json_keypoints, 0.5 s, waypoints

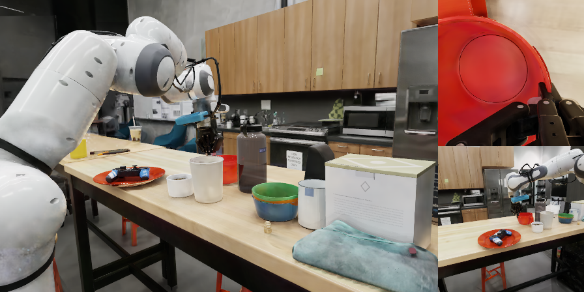R 702 83 69, -6 -13 -99, 21 97 -13, 3. Camera -180 -481 282, 85 51 -15, 51 -86 -4
{"arm": {"points": [708.6, 98.3, 188.1, 699.4, 72.0, 70.8, 704.2, 94.5, 67.7]}}

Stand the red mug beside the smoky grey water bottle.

{"arm": {"points": [706.9, 93.5, 188.2, 697.7, 51.2, 73.3, 707.4, 101.8, 65.7]}}
